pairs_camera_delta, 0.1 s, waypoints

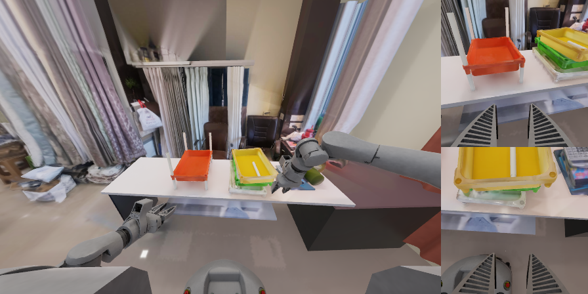R 315 241 676, 1 68 74, 100 0 0, 52. L -264 309 637, 23 6 97, 97 12 -23, 51. Base. Camera 822, 0 -89 -46

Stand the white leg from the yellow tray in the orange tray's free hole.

R: position x=+0 y=+0 z=+0 rotation rx=-0.1 ry=-0.2 rz=-0.1 | L: position x=-1 y=+1 z=+0 rotation rx=+0.0 ry=-0.4 rz=+0.1 grip=+1 | base forward=+25 left=-1 turn_left=+0.0
